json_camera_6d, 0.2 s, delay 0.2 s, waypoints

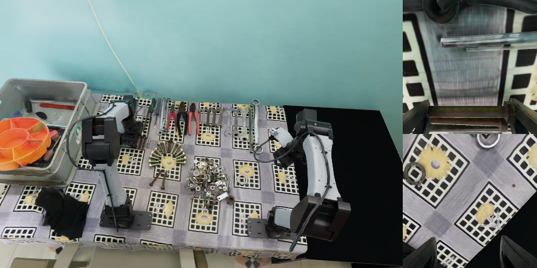R 307 94 879, -11 42 90, 82 -48 32, 57. L -309 31 1101, -1 56 83, 14 -82 55, 71. Camera 977, 1 -53 -85
{"right": {"position": [0.307, 0.094, 0.879], "rotation": [-0.565, -0.773, 0.288, 0.818, -0.478, 0.320], "gripper": 0.057}, "left": {"position": [-0.309, 0.031, 1.101], "rotation": [-0.990, -0.121, 0.073, 0.141, -0.821, 0.553], "gripper": 0.071}}

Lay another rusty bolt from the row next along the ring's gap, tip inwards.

{"right": {"position": [0.308, 0.094, 0.879], "rotation": [-0.565, -0.774, 0.284, 0.817, -0.479, 0.322], "gripper": 0.058}, "left": {"position": [-0.267, 0.039, 1.043], "rotation": [-0.738, -0.572, 0.358, 0.675, -0.616, 0.406], "gripper": 0.059}}
